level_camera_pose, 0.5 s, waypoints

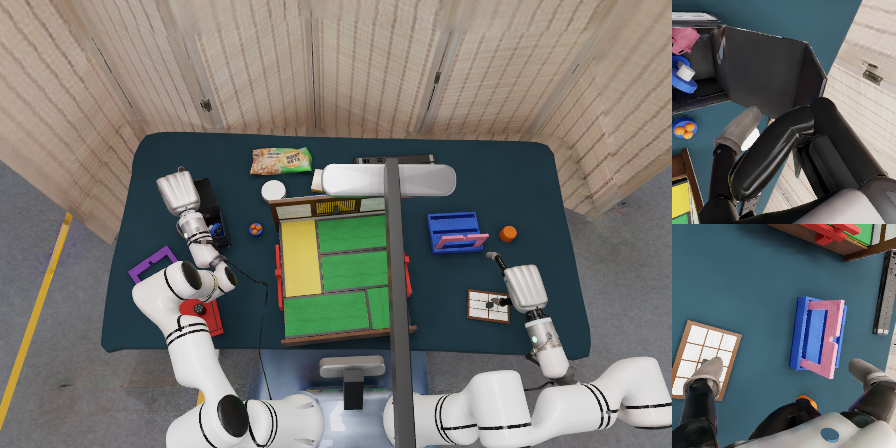R 412 1056 311, -28 84 47, -18 -52 83, 103, tips 13 67 146, 6 162 148, -8 77 94, -25 82 77, -43 75 77. L -386 1023 547, 6 80 60, -31 -55 77, 44, tips 22 91 124, 44 128 144, 34 76 79, 51 74 70, 61 80 51. Camera 1238, 1 92 40, 100 -1 0
R603764328472584547482448583103t500500500i500500500m500500500r500500500l500500500 L403756387506580560469445577044t500500500i500500500m500500500r500500500l500500500

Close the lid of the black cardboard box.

L409758369508584553468452581052t500501499i500502500
